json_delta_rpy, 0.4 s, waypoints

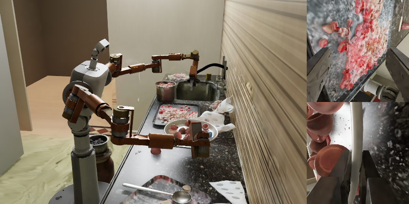R 593 -398 126, -11 82 -56, 12 -55 -83, 5. L 595 463 146, -12 -78 -61, -9 -61 79, 41. Camera 539 -1711 817, -10 93 -34, 99 11 0

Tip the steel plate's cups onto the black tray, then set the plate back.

{"right": {"position": {"x": -8.2, "y": 104.6, "z": 0.1}, "rotation": {"roll": -0.2, "pitch": 0.0, "yaw": -1.7}, "grip": 0.00}, "left": {"position": {"x": -1.4, "y": -1.6, "z": -1.5}, "rotation": {"roll": 0.0, "pitch": 0.0, "yaw": -0.2}}}
